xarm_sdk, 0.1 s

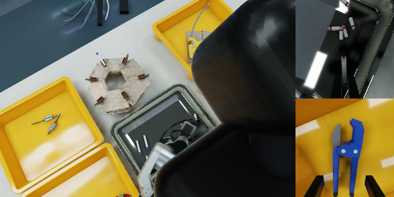R 154 -319 57, 0 0 -100, -37 -93 0, 62. L 125 4 47, 12 -31 -94, -91 -42 2, 6. Camera 89 156 891, 28 -19 -94, -57 -82 0
right.set_servo_cartesian([154.0, -319.2, 57.4, -179.8, 0.0, -21.8])
right.set_gripper_position(840)
left.set_servo_cartesian([125.0, 3.9, 47.0, 178.8, -19.7, -65.0])
left.set_gripper_position(85)

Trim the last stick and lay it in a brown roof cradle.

right.set_servo_cartesian([162.8, -319.5, 57.3, -180.4, 0.3, -16.8])
right.set_gripper_position(850)
left.set_servo_cartesian([125.0, 3.8, 47.1, 178.8, -19.8, -65.0])
left.set_gripper_position(0)
